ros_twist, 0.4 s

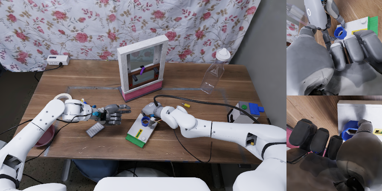R 489 -24 44, -6 -2 -100, -94 -32 7, 45, tips -43 -141 234, -40 -198 236, -13 -144 135, 8 -147 132, 29 -154 129. L 483 78 171, 3 -100 2, 2 -2 -100, 21, tips -58 150 223, -58 179 224, -25 147 126, -5 153 128, 13 161 121. Camera -9 17 968, 59 -1 -81, 1 -100 2

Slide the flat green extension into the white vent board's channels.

right_twist: {linear: {x: 0.001, y: 0.002, z: -0.010}, angular: {x: 0.00, y: 0.00, z: 0.00}}
right_gripper: {position: 0.000}
right_thumb: {thumb_x: 0.000, thumb_y: 0.000, thumb_z: 0.000}
right_index: {index_x: 0.000, index_y: 0.000, index_z: 0.000}
right_middle: {middle_x: 0.000, middle_y: 0.000, middle_z: 0.000}
right_ring: {ring_x: 0.000, ring_y: 0.000, ring_z: 0.000}
right_little: {little_x: 0.000, little_y: 0.000, little_z: 0.000}
left_twist: {linear: {x: 0.000, y: 0.000, z: 0.000}, angular: {x: 0.00, y: 0.00, z: 0.00}}
left_gripper: {position: 0.023}
left_thumb: {thumb_x: 0.000, thumb_y: 0.000, thumb_z: 0.000}
left_index: {index_x: 0.000, index_y: 0.000, index_z: 0.000}
left_middle: {middle_x: 0.000, middle_y: 0.000, middle_z: 0.000}
left_ring: {ring_x: 0.000, ring_y: 0.000, ring_z: 0.000}
left_little: {little_x: 0.000, little_y: 0.000, little_z: 0.000}
